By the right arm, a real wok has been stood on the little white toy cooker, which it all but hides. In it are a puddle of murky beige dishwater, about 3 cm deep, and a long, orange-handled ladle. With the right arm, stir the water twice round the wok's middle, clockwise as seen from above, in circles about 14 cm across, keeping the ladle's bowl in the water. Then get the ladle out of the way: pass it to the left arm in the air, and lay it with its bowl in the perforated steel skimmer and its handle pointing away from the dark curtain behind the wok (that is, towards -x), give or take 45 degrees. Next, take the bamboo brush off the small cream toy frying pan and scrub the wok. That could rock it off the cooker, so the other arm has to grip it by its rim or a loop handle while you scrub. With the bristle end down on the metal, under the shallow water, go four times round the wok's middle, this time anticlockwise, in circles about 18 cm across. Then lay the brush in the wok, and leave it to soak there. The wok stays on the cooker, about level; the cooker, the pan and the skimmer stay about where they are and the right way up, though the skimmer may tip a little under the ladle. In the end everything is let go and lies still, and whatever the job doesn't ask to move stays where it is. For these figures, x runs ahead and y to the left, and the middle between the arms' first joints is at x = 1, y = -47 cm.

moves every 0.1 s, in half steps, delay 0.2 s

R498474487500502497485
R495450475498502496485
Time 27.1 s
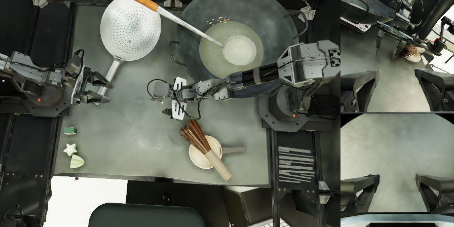C577 R487741311444583504491498400055 L443713313596521483506547588055

R492402467500504494491
R489364467498506496500
R503348490497508495500
R520350514496508492500
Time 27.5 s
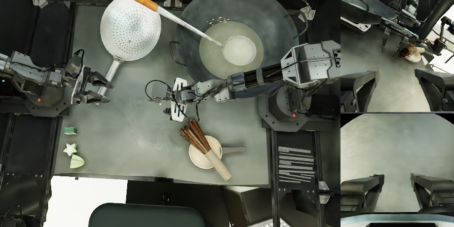C577 R488734308450586505489499401040 L443713313596521483506547588055

R538368548496508492500
R547384577498510493500
R547412584497512495500
R541432579497510497500
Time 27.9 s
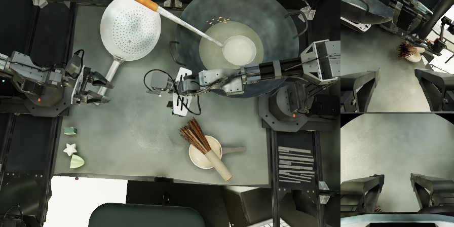C577 R493713310457590505486499401040 L443713313596521483506547588055

R538444569497506497500
R524456549
R524462552499504502500
R529464559500504500500
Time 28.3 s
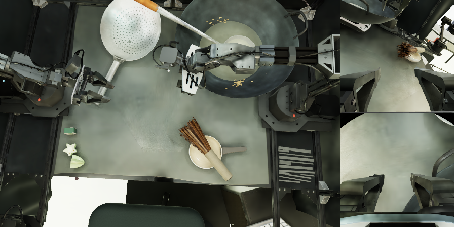C577 R501704324461592506481499402040 L443713313596521483506547588055

R535462569500506500500
R526466556499506502500
R524474555499506502500
R530476560498504499500
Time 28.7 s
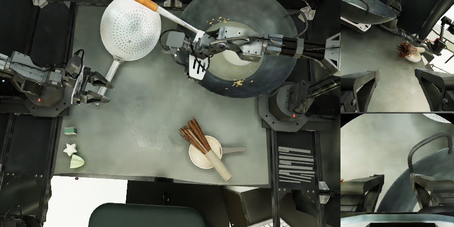C577 R507701334464593507480499402040 L443713313596521483506547588055

R537476574498506499500
R527478557
R526486556500506500500
R529494559501504498500
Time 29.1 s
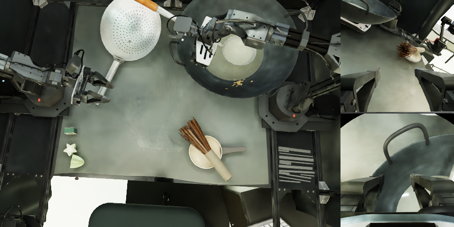C577 R513700344467594506478499403040 L443713313596521483506547588055

R536498572500506497500
R527498557500506497500
R526512553498506496500
R524524552498504496500
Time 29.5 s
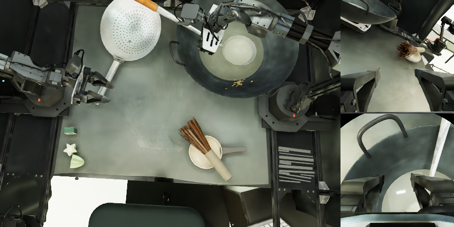C577 R518700353468595507476499403040 L443713313596521483505547588055

R528534560498504496500
R524530549498506496500
R520534535498506496500
R513536524
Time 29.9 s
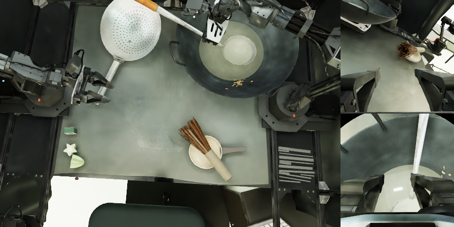C577 R524704364472596508474500404040 L443713313596521483505547588055

R512534523
R510530522497504497500
R510526516
R508522512
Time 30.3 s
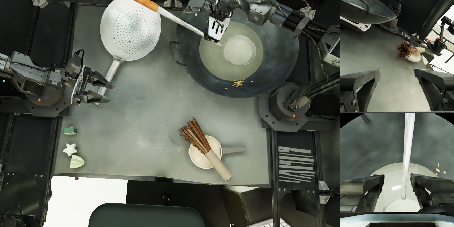C577 R526709368473596508473501404040 L443713313596521483505547588055

R507518511
R505516510
R504514511498502499500
R505516510
